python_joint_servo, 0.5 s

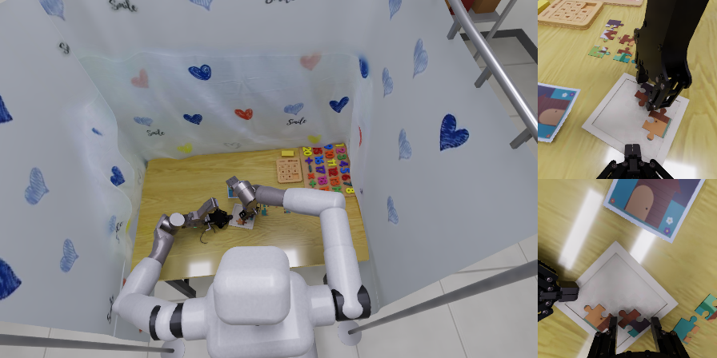R joints 85 4 -112 -67 145 47 -49, 451 29 23, 9 5 -99, 47 -88 0, 40. L joints -23 42 40 -79 -20 5 -53, 454 113 13, 22 -81 -54, -97 -26 -1, 0. Camera -107 -37 1302, 50 -3 -87, -9 -100 -2
right.servo_j([1.475, 0.075, -1.948, -1.165, 2.528, 0.814, -0.847])
right.gripper.move(0.040)
left.servo_j([-0.402, 0.735, 0.696, -1.378, -0.357, 0.096, -0.924])
left.gripper.move(0.000)

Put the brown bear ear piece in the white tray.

right.servo_j([1.425, 0.105, -1.842, -1.155, 2.488, 0.880, -0.913])
right.gripper.move(0.055)
left.servo_j([-0.401, 0.735, 0.699, -1.377, -0.355, 0.102, -0.922])
